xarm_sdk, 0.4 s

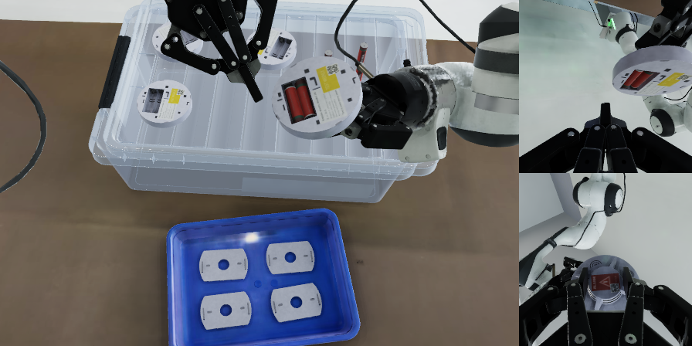R 340 -28 459, -53 73 44, -77 -62 11, 45. L 319 44 523, -58 -48 -66, 42 -87 27, 0. Camera 1 13 910, 50 4 -87, 7 -100 -1
right.set_servo_cartesian([339.7, -27.7, 458.8, 14.0, 63.1, 141.3])
right.set_gripper_position(439)
left.set_servo_cartesian([319.2, 44.3, 522.8, 157.8, 44.8, 9.9])
left.set_gripper_position(0)

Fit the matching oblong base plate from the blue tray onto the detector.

right.set_servo_cartesian([350.2, -27.0, 453.8, 15.4, 62.7, 142.4])
right.set_gripper_position(50)
left.set_servo_cartesian([292.7, 97.5, 489.0, 162.2, 46.9, 29.2])
left.set_gripper_position(393)
